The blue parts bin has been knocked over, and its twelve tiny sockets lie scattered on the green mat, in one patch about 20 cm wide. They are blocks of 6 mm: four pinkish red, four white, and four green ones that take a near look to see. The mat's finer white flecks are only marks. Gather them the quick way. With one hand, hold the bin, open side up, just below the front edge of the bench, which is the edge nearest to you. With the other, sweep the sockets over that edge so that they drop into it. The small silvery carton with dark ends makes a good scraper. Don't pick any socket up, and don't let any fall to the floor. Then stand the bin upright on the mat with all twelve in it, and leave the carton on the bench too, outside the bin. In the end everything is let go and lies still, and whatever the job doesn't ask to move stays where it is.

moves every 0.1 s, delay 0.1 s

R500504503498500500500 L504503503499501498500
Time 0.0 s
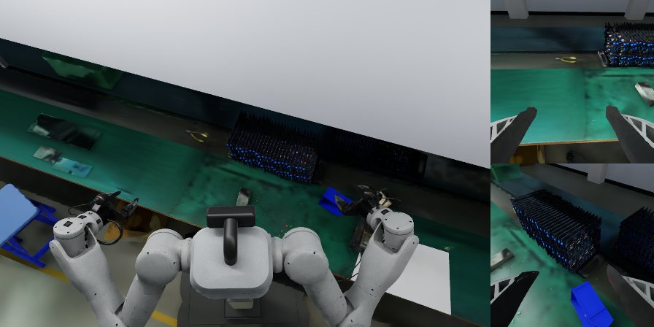C561 R585753362467556576591497542082e575758255 L385756357530558575593498464083e402757250

R501508506495500500500 L509506507497502497500
R502519514489501501485e525478500 L520512516494505492500e480487505
R502527520485501501485e534470505 L529517523491508489500e472484511
R501537523480500501477 L536525527487510486500
R502541527478501501484 L541526531487511484500
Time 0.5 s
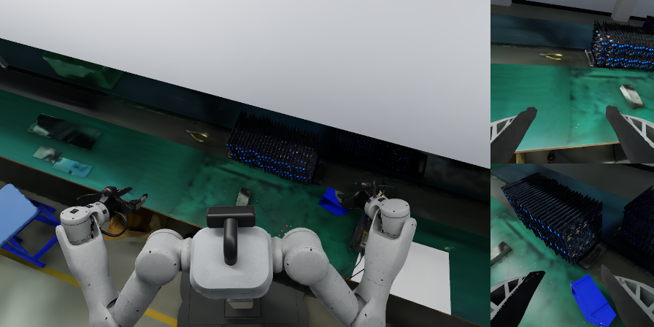C561 R586761369468568566592505540065e585749258 L395762364544561566589481458083e394753255

R502541526480502498480 L543525534487512484500e466491541
R501544519481502495487e540433527 L543525535487512484500e465484545
R499541512487501489486 L543526534486511485500
R498536509492500484492 L542525533487510486500
R490531502498499481493 L543522531488509490500
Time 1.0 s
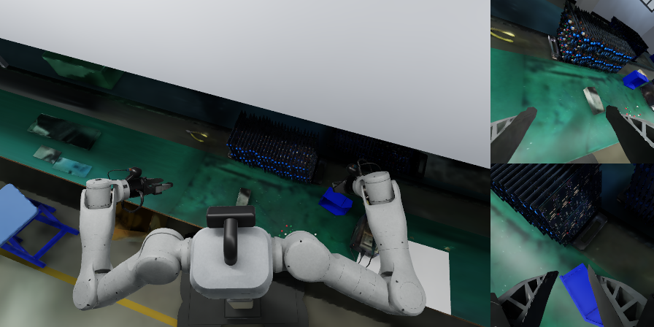C561 R587779381479586546594505534038e603726270 L417776381573556540569445452083e379749276

R488528498502498477500 L544520530488508493500e486486557
R483525493507497474500 L547519525488508498500e488479556
R481523491509496471500 L546518523489507503500
R479524488510496472500 L549514519490506508500
R480523489510495473500e509492527 L552512517491505511500
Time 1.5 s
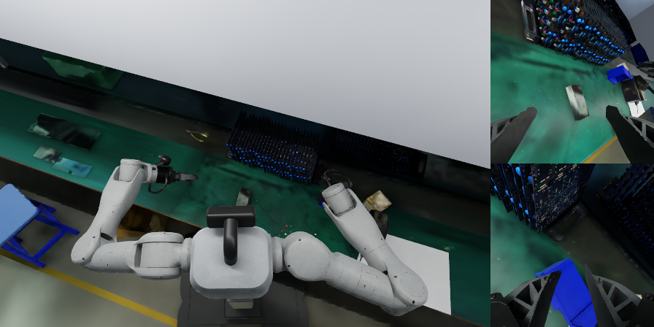C561 R584791381521580557584456532033e604724275 L441789392580557517559430460083e375742304

R484523486510493475500e512485537 L554511513492505517500
R489523484511491474500 L558510512492505520500e518470567
R495525479511488477500 L560509508493505521500e529480565
R504521481512486476500 L559509506495504522500
R509522477510483478500 L553516496501501521500
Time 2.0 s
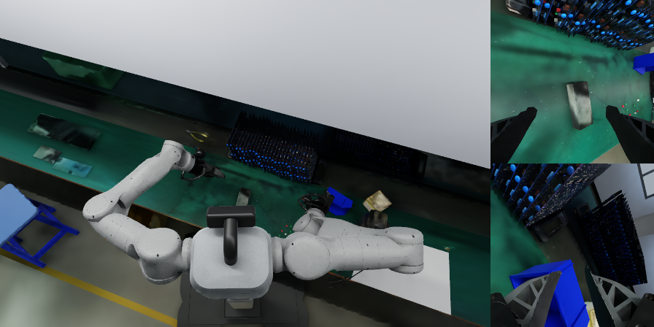C561 R581798376541546579551417522033e608715300 L467799397559581502577444468083e381732331

R510518478507477483500 L549522486505499520500
R514511482502487490500 L529513484503500511500
R509506491499498497500 L512502492501502503500
L500499502e500494502
Le500494502
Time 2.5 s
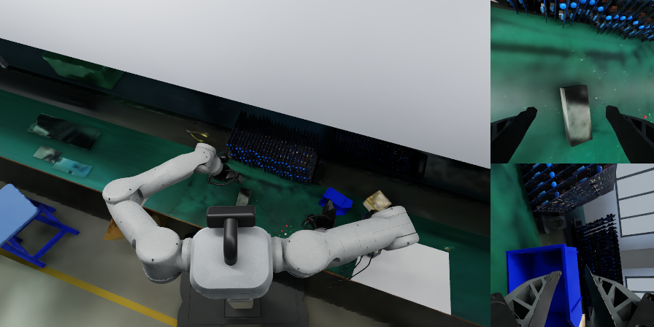C561 R584803370530532590529407523033e605716314 L482805393540591505587464468083e392732344

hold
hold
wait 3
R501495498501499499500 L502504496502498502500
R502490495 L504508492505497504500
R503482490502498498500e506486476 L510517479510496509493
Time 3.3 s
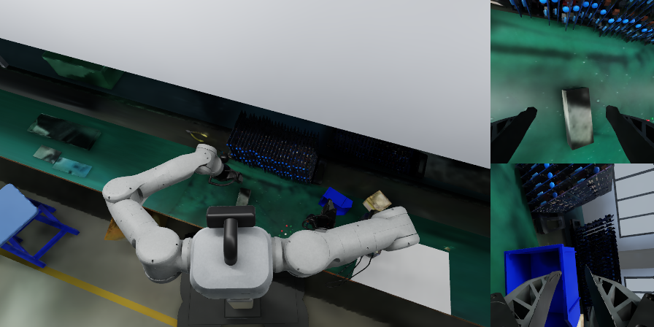C561 R584802369529531591528407522033e606715313 L482805394538592509589467469083e393732344

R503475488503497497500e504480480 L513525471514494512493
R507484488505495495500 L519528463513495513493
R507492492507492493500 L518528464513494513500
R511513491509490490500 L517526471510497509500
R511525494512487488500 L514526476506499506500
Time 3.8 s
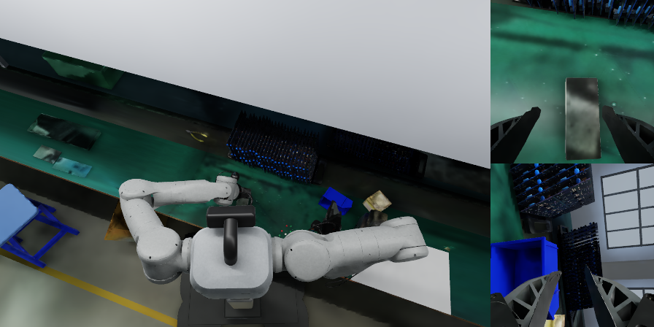C561 R585795365520519596518403516033e607713302 L487816383514592537597494477075e401740347

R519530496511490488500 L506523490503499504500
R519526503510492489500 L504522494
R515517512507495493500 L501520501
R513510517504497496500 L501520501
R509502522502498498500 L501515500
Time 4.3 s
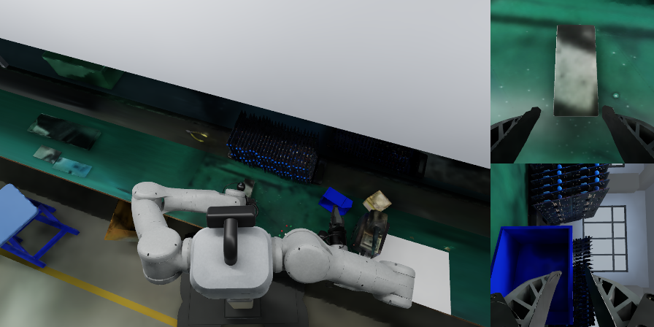C561 R591807366505501600501400501033e603732278 L490827380510591541597500478075e407746347

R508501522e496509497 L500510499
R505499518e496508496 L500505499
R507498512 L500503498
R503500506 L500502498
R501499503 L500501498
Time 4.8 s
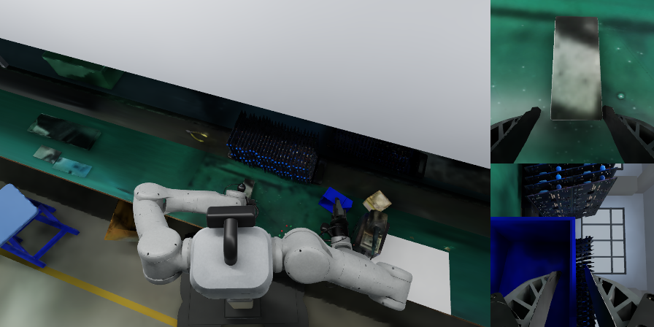C561 R594807374504500600500400500033e602735277 L490830381509591541598500478075e408748347

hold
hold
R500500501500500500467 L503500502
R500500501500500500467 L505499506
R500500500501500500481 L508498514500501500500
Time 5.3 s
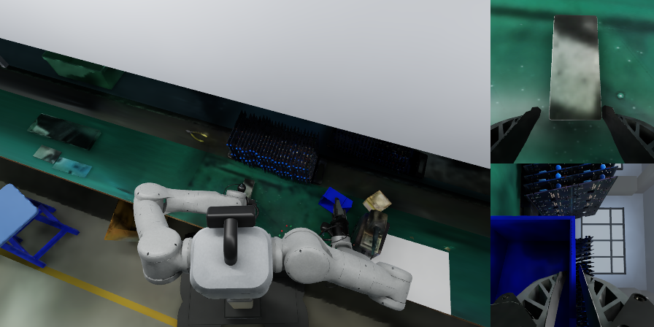C561 R594807374504500600500400500011e602736277 L491830381509591540597500478075e409748347

L508497520
L507496525
L507497525
L506497521
L504498515
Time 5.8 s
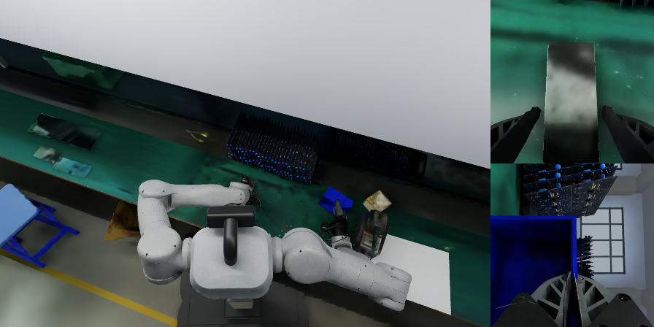C561 R594807375504500600500400500003e602736277 L494830390510591540597500477075e413747350

L502498508
L501498504
L501498502
L501498502
L501498502
L501498502
hold
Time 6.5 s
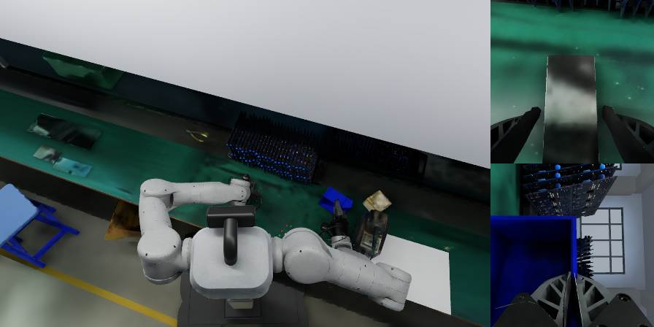C561 R594807374504499600500400499003e602736277 L495830393510591540597500477075e414747350

hold
hold
hold
R498495499 L500500500500501500460
R497489497 L500500500500501500460
R492482495498500503497 L499500500500500500470
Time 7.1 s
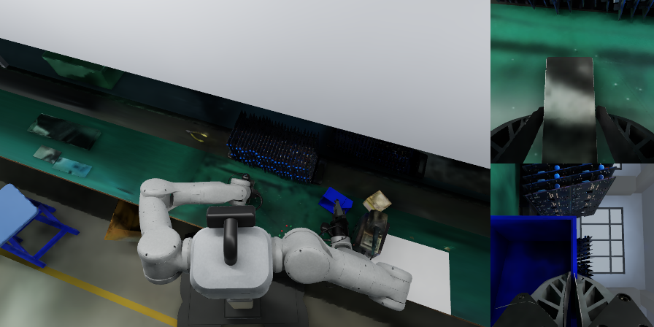C561 R594806374504499600500400499003e603734279 L495830393510591540597500476056e414746351

R487479494496500506497 L499500500500500500483
R477485497492499516497 L499500500500500500483
R470494499488498525497 L499500500500500500483
R466498500486498528497 L501495498
R464500499485498529497 L502491496
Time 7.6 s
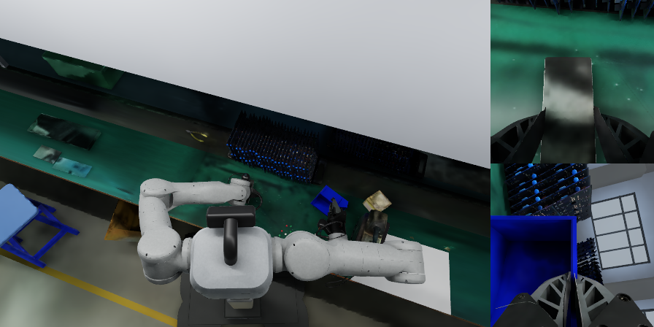C561 R586799373504513599527405511003e607717294 L495830393510591540597500476049e414746351

R464503492484498527497e490470551 L507486490500501500490
R471502486485500525497 L510483486500502500490
R477503479487501523497 L519488478500505499490
R480505472488502521497e497486504 L524495473500507499490
R484509461487504519497e501492494 L526501468500509499490
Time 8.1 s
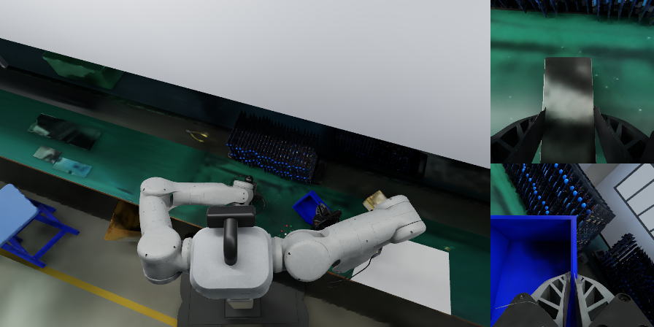C561 R572800366492537593567433533003e604704317 L499824386511591540596500472049e415746351

R487509455488505517497 L526503466500509500490
R489511448488505515497 L526503465499509500490
R491513442488505514497 L527502465499509499490
R492514440487506513497e506509482 L526502466499509500490
R492515440487506512497e506510478 L526502466499508500490
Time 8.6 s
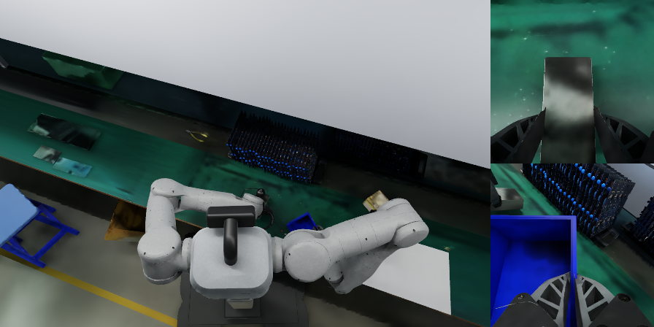C561 R566806341487552584585463537003e605704313 L512824371517591538591500459049e423749352

R489514443489506512497 L527501466500509500490
R488516443488506510497 L526502465500509500490
R486517444487506509497 L523504469499508499490
R484517445488506508497 L520505473499506499490
R483517446488506507497 L513509483500504500490
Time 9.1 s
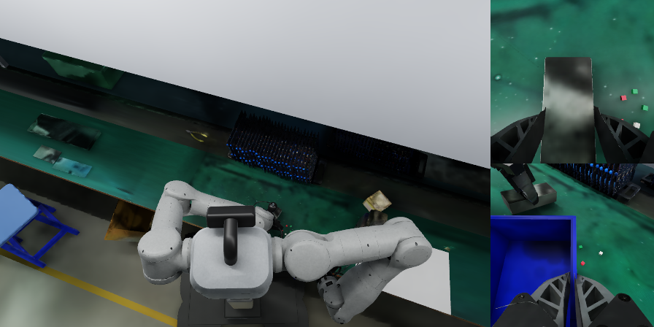C561 R560813313484566573594487532003e608711302 L524825356523591535584500447049e433752351

R482518447488506506497 L510511488e513500500
R487513461491505504497 L505511494e509497502
R491509473494503503497 L503507497
R496504487497501502497 L501503499
R499501494
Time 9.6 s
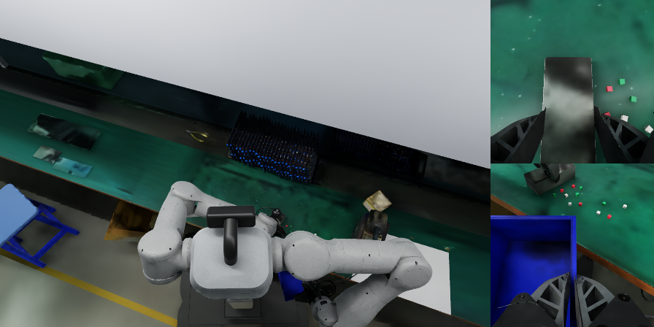C561 R554820294484575564597499525003e608717290 L527829352523591535583500444049e437753351

hold
hold
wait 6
R501505500499502500497 L505501498
R502510499498503500497 L509500495
R503520499497507500497 L518500490
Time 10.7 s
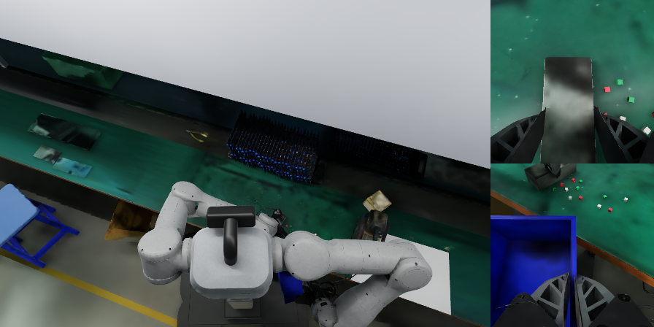C561 R554821292485577562597500524003e608718288 L528830352524591535583500444049e439754350

R504528499496510499497 L525500486
R504531500496511499497 L530499484
R505531500496511500497 L530499483
R506532500496512500497 L530499484e532500492
R506532500496512500497 L530499483e531500490
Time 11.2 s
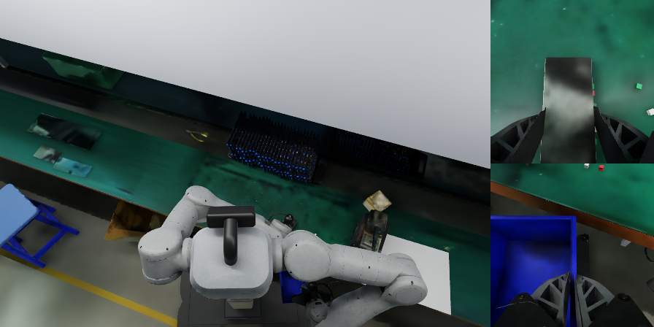C561 R557836290496582557600501505003e606724280 L541830345523591535583500445049e451756347

R505532500496511500497 L530499485
R505532500496511499497 L529500484
R506526504497511499497e490514482 L521500487
R506521508498511500497e492510486 L515499490
R509511513499510500497 L505494497
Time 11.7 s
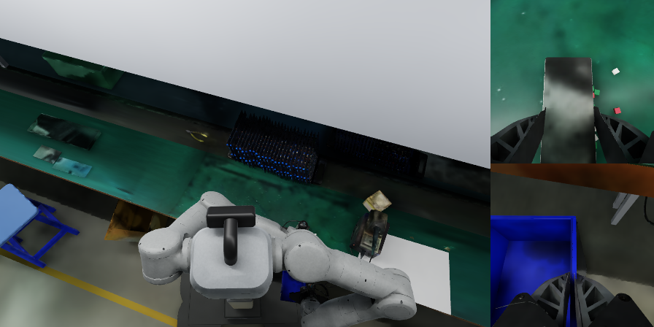C561 R560851289507587549599500485003e602731272 L554829339524591535583500444049e464756342

R509503518500509500497 L499488500
R509498523501508500497 L500485505500506500490
R509496523501508500497 L502485510500512500490
R506496519501506500497 L507491515500519500490
R503497514501504500497 L511496517501525500490
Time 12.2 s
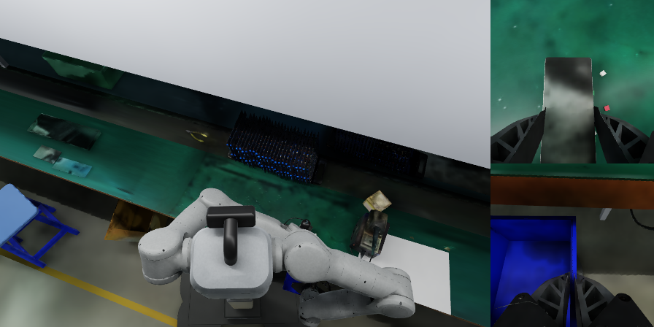C561 R564852296515588546595500470003e602732272 L556825339528591530575499433049e463753345

R502498508 L512499520501527500490e491487513
R501499505 L511499521502527500490e492488511
R500500503 L511500519501526500490
R500500503 L512499519501526500490
R500500503 L512499521502527501490
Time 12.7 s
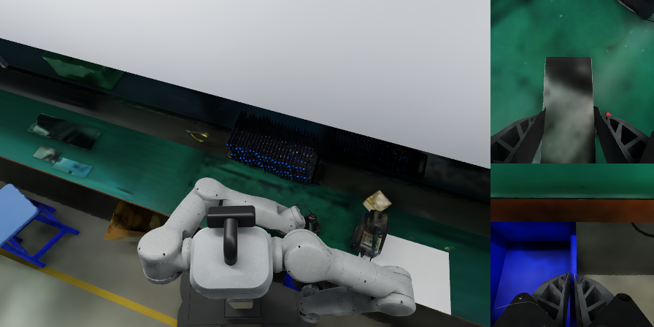C561 R565852298516587546595500468003e602731273 L563825345540591512532498405049e461745351

R500500503 L513498521503527501490
R500500502 L511499520503524500490
L510501518502522500490
L505506513502514501490
L503510510503507501490e507505494
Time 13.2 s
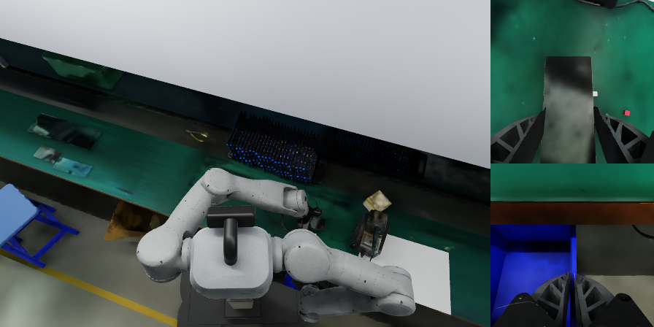C561 R565852298516587546595500468003e602731273 L569826351542591494489498401049e469732354

L501511502501503500490e501513495
L500510497
L500505498
L499502501
hold
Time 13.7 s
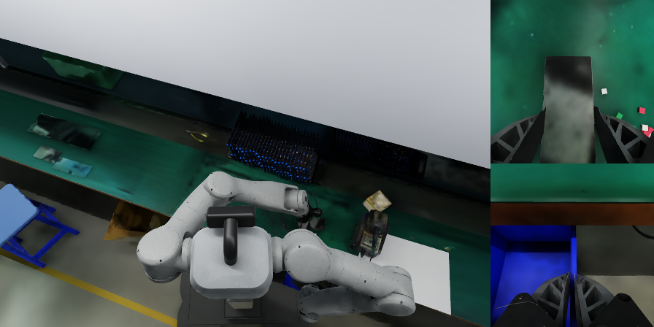C561 R565852298516587546595500467003e602732273 L569829352542591494484500401049e470734352

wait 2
R498500501 L498500496
R497500501 L497500492
R496499501 L495500484499502500490
R496499501 L493500478499503500490
R497500501 L492500476500503501490e489511501
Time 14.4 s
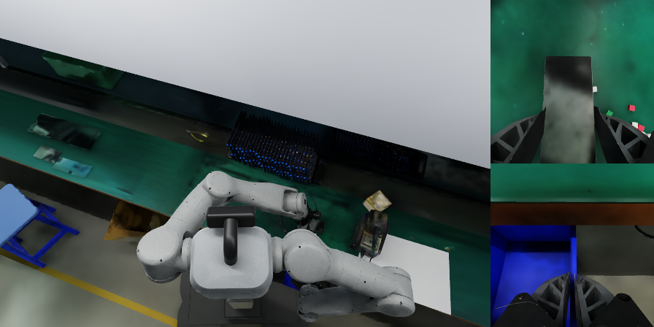C561 R564852299516587546595500467003e602732273 L568830348542591493483500402049e469735353

L492499475500503500490e489513500
L494499473498503499490
L492500474499503500490
L492500475500503500490
L491500473
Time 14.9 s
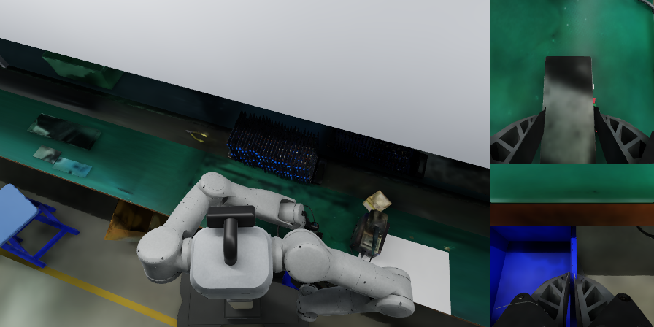C561 R564852299516587546595500467003e602732273 L564829336541591491477501403049e464739353

L490500475499502500490
L491500474
L492500477
L492500476
L493500479
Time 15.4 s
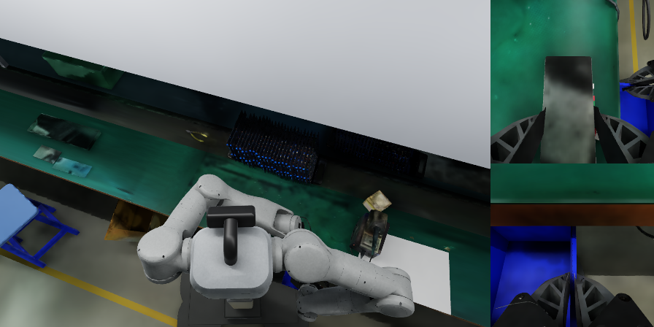C561 R564852299516587546595500467003e602732273 L560830324541591490475501403049e462743353

L494500481
L494500482
L494500482e501500499
L495500486e503496501
L497499492
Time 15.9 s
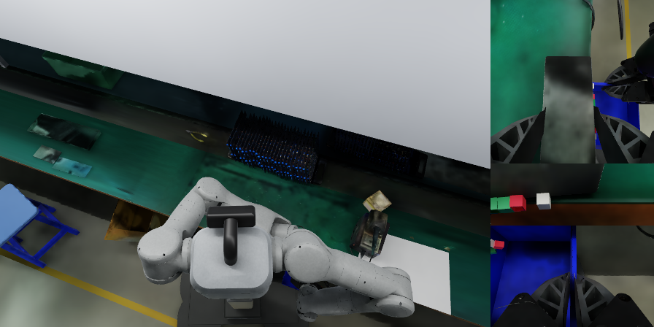C561 R564852299516587546595500467003e602732273 L557830315541591489475499403049e460746351

L499499498
hold
hold
hold
hold
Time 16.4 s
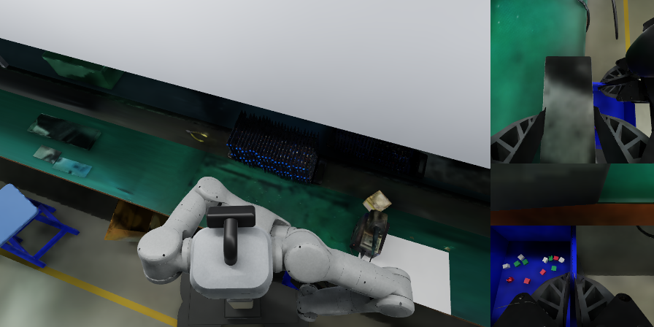C561 R564852299516587546595500467003e602732273 L557830314541591489475500403049e460745352

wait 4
R499500496500498500497 L499497504
R497501492500497500497 L499495508
R494502483500495500497 L494492518
R492503478500493500497 L489491526500499500490e488481514
R492499476499491500497 L478494534501496500490e477481516
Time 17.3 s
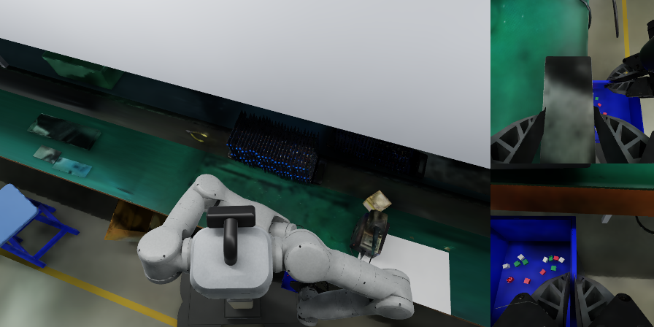C561 R562852295513587548596500473003e602732272 L555827317541591488475499403049e458742354

R493494479500491500497 L469498538502494500490
R496482487501490500497 L464501539501493501490
R498471493501489500497 L464500539500494501490
R498463499502488500497 L464500539500494500490
R497461499502488500497 L464500540501493500490
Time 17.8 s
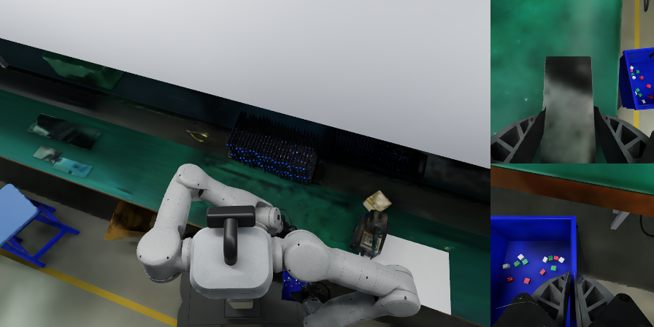C561 R559844289504585552600500492003e604727275 L540826334541591492483499401049e443735360

R497460500502488501497 L464501538501493500490
R496460500502488501497 L466500537500494500490
R498462502502489500497 L474504529500496500490
R499464503502490500497 L482508522501497500490
R504475514501492501497 L490509511
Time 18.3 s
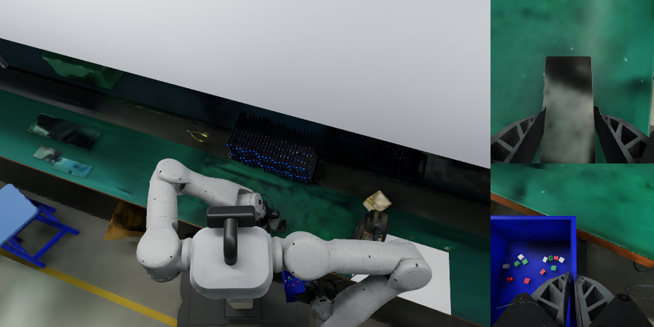C561 R559823291493582557599499513003e608716291 L525827350542591496492500400049e428729361

R508486524500495501497 L495508507
R512494537500496500497 L499505503500499500524
R514499544 L499503501500499500524
R514500548 L500501499500500500518
R514500547
